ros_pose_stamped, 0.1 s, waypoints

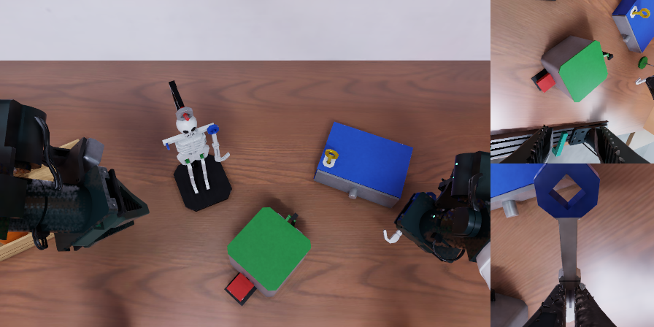R 279 -286 133, 31 10 -95, -57 -77 -27, 8. L 250 155 296, 21 -53 -82, 31 -76 57, 23. Camera 74 -4 803, 44 1 -90, 0 -100 -1
right_pose: {position: {x: 0.2787, y: -0.2857, z: 0.1333}, orientation: {x: -0.932, y: 0.321, z: -0.132, w: 0.100}}
right_gripper: {position: 0.0080}
left_pose: {position: {x: 0.2500, y: 0.1552, z: 0.2961}, orientation: {x: 0.936, y: 0.183, z: 0.056, w: 0.295}}
left_gripper: {position: 0.0228}

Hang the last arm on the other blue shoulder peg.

right_pose: {position: {x: 0.2855, y: -0.1934, z: 0.1531}, orientation: {x: -0.946, y: 0.213, z: -0.222, w: 0.102}}
right_gripper: {position: 0.0000}
left_pose: {position: {x: 0.2497, y: 0.2124, z: 0.2628}, orientation: {x: 0.969, y: 0.036, z: 0.227, w: 0.095}}
left_gripper: {position: 0.0225}
